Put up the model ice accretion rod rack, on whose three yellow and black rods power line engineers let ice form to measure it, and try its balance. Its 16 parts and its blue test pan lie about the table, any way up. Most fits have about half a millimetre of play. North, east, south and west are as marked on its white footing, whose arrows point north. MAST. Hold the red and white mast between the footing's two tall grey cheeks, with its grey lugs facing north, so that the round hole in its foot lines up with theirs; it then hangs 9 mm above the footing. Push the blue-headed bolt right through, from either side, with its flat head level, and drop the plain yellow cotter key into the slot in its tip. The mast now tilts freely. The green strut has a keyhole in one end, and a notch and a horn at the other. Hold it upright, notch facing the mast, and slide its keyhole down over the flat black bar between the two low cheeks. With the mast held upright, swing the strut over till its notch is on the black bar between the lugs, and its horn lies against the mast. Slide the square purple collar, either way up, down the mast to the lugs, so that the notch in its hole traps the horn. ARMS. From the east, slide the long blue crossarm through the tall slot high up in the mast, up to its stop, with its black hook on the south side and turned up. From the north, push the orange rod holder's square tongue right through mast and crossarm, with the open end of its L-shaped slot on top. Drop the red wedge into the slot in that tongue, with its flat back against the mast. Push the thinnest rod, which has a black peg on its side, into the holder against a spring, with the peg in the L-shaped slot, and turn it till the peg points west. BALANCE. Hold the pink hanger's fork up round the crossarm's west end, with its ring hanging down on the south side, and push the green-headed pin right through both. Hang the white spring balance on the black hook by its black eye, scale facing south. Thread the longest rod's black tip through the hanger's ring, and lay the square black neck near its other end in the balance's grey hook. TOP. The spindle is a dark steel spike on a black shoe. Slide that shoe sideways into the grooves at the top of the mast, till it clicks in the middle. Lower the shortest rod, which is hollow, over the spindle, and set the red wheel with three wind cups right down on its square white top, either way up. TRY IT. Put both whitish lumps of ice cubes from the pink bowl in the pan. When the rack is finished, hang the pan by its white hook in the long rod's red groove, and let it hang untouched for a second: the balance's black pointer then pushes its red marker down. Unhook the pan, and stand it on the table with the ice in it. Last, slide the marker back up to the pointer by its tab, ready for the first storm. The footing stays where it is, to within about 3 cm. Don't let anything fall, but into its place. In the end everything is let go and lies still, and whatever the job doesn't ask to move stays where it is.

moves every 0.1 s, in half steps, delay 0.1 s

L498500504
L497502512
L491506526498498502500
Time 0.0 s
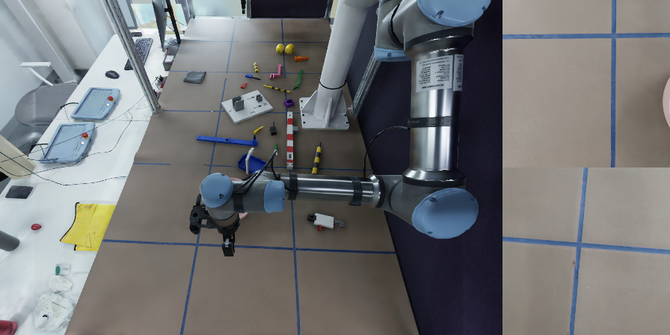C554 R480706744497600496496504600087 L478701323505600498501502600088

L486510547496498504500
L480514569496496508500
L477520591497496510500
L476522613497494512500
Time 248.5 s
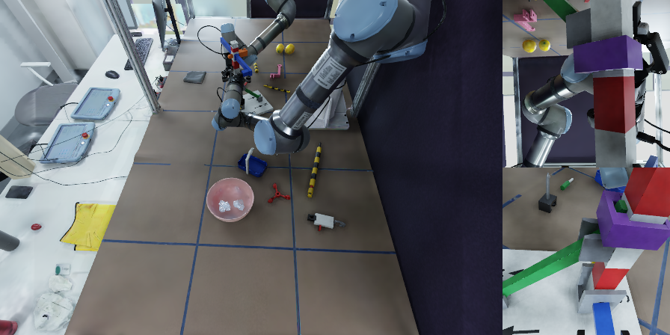C554 R470727556510576436410480462035 L478682535509500600400501509057

R498506492504494504500
R498506492504494504500
R498506492504494504500
R498504494504496504500
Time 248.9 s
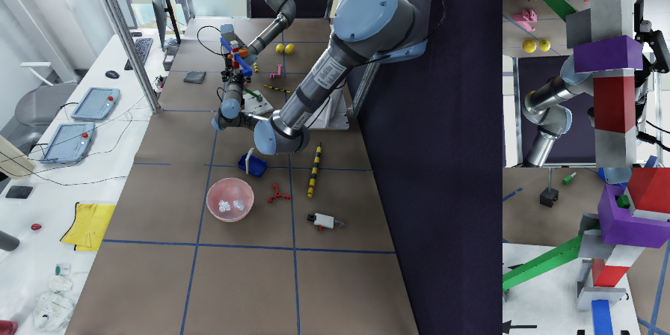C554 R469728556510577437411479460035 L478682535509500600400501509057

R498504494504496504500
R498504494502496504500
R498504494502496504500
R498504494502494504500
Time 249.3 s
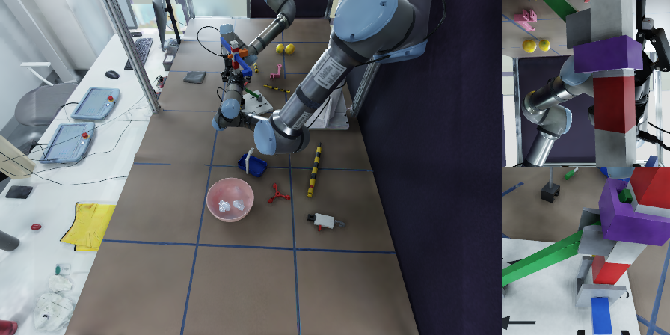C554 R468729556510578439412479458035 L478682535509500600400501509057

R498506494504494504500
R498506494504494504500
R500504494
R502502494
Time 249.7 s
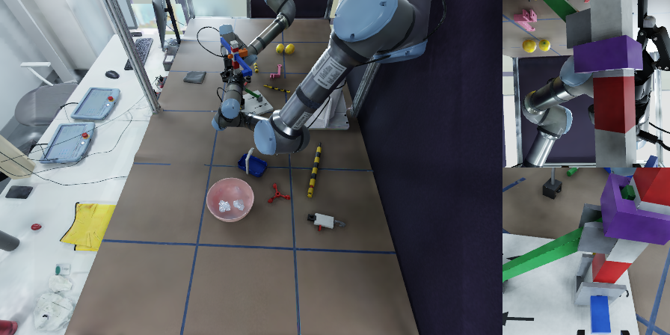C554 R468729555510579440413478456035 L478682535509500600400501509057

R502500494
R502498494
R502498494
R502498496
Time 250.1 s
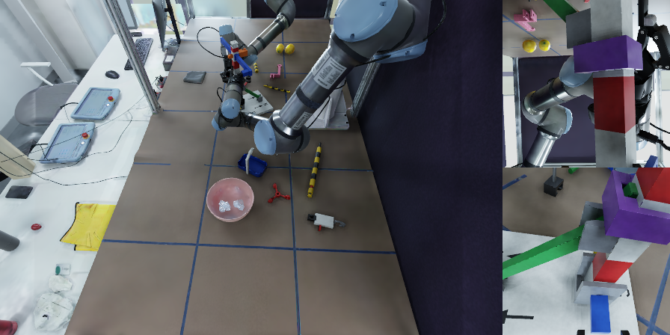C554 R467730555510580441414478455035 L478682535509500600400501509057

hold
hold
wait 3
R500508496500502500505
R501516490500502500505
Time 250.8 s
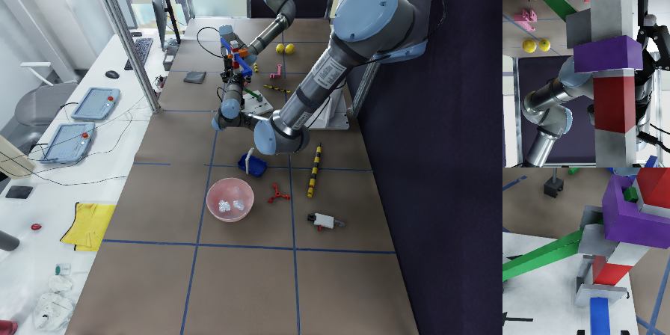C554 R468729555510580441414477455035 L478682535509500600400501509057

R503524484500502500505
R503530480500502500505
R503532480
R503530480
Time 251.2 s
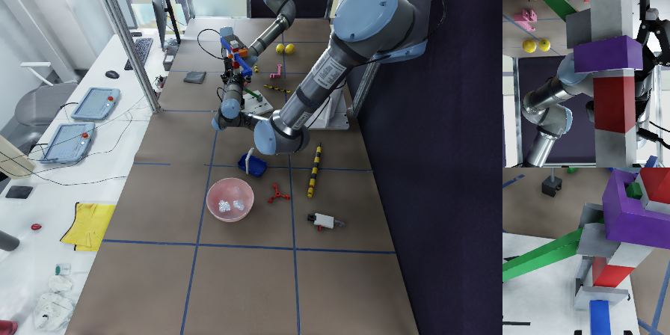C554 R468732553510580441413477455041 L478682535509500600400501509057

R501528482
R501526484
R501524484
R501522486
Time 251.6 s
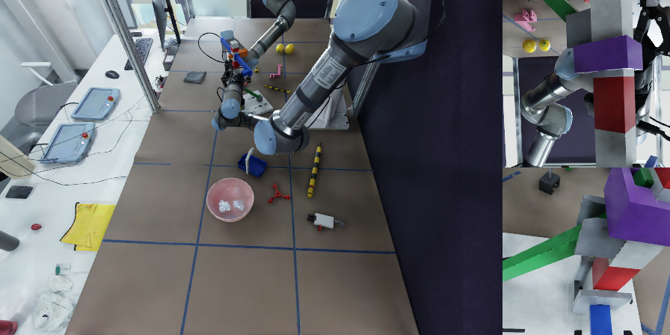C554 R468735550510580440413477456041 L478682535509500600400501509057

R501520488
R501518490
R501516490
R502516492
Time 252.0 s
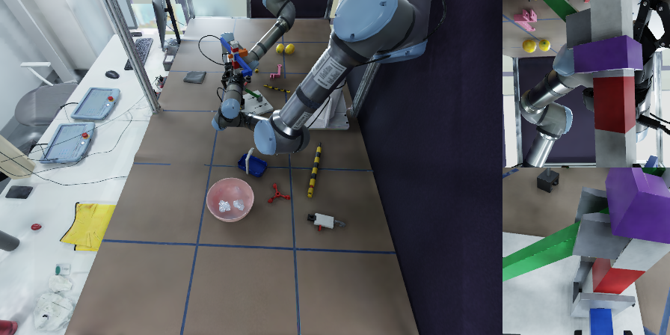C554 R469737549510580440413477456041 L478682535509500600400501509057

R502514492
R502514492
R502512494
R500510494
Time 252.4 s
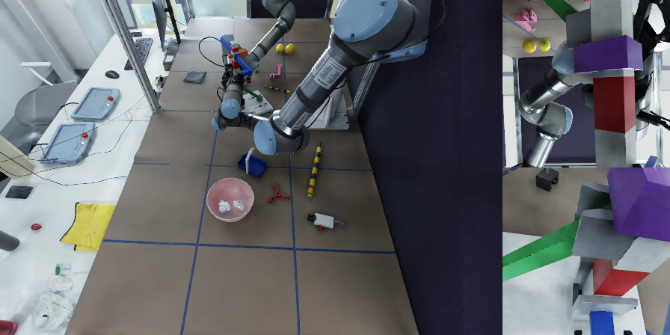C554 R469738548510580440413477456041 L478682535509500600400501509057

R500510496
R500508496
R500508496
R500508496
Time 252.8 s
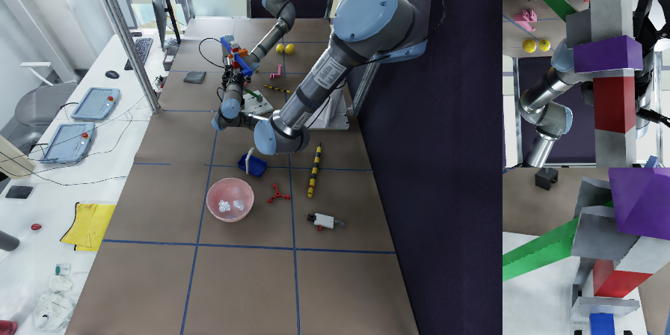C554 R469739547510580440413477456041 L478682535509500600400501509057

R500508496
R500510496
R500510496
R502510496
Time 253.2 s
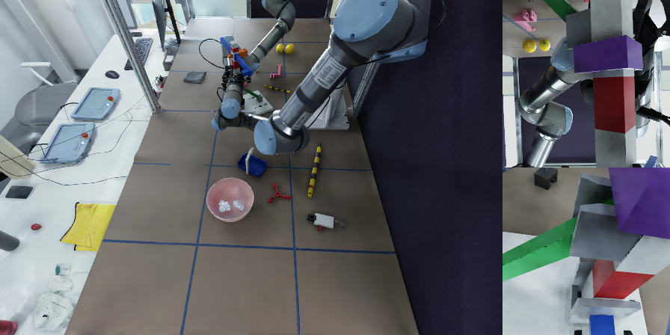C554 R469740546510580440413477456041 L478682535509500600400501509057

R502510496
R502508496
R500506498
R500504498
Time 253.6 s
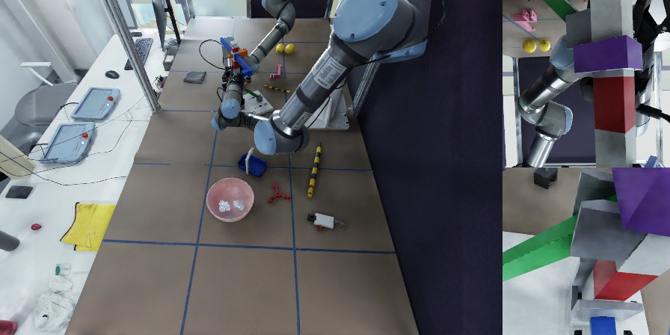C554 R469741546510580440413477456041 L478682535509500600400501509057

hold
hold
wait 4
R500500500500500500460
R500500500500500500460
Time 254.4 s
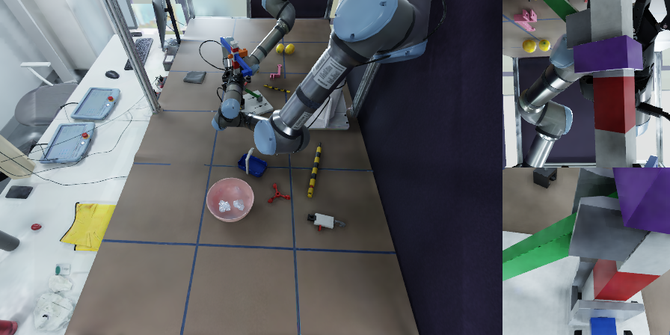C554 R469741546510580441413477456041 L478682535509500600400501509057

R500500500500500500460
hold
R500500500500500500474
R500500500500500500476
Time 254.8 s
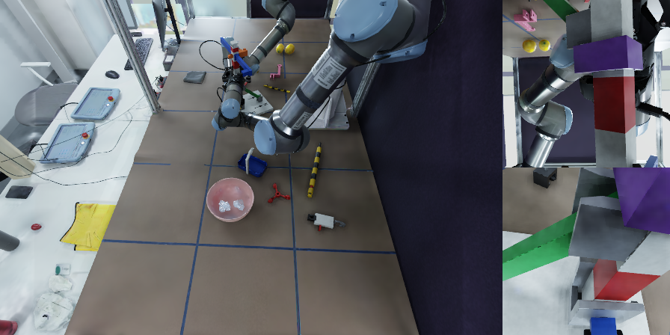C554 R469742546510580441413477456024 L478682535509500600400501509057

R500500500500500500476
R500500500500500500476
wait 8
R500502502505500490490
R502502502513498477490
R502502504518498467490
R504502504522500459490
R502500504518500467490
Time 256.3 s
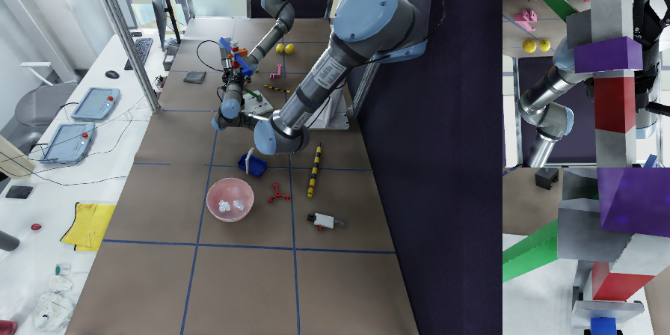C554 R469742546516581444412485454023 L478682535509500600400501509057

R502500504513500475490
R500500502507500486490
R500500502504500492490
hold
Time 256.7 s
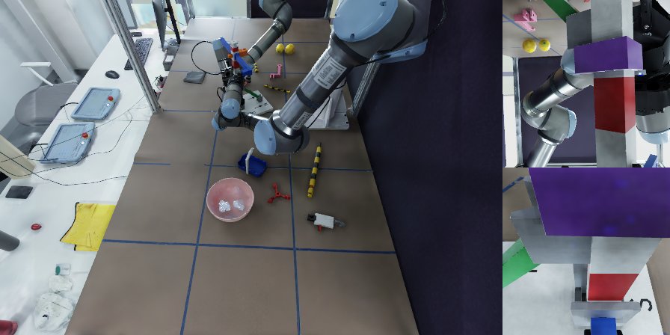C554 R470742546525582449411498454023 L478682535509500600400501509057

hold
hold
hold
hold
R500500502500500500518
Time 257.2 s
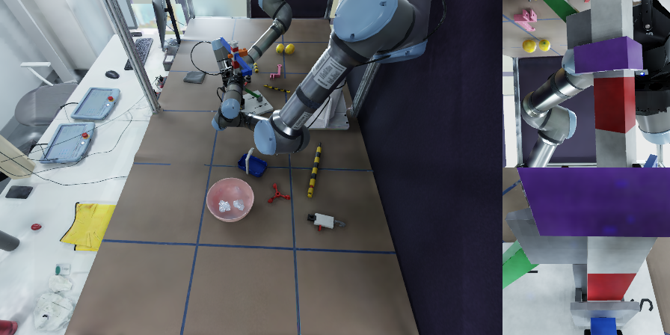C554 R470742546526582449411499454023 L478682535509500600400501509057

R500500502500500500518
R500500502500500500518
R500500502500500500518
R500500502500500500511
